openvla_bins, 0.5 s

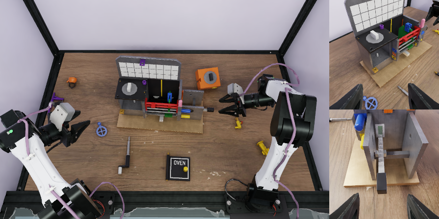R 235 -14 1035, -88 14 45, 13 -85 52, 48. L -266 29 811, 65 -38 66, 71 61 -35, 47. Camera 979, 1 -51 -86

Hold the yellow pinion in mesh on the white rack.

174 163 105 86 210 155 117 128 128 128 128 128 128 124
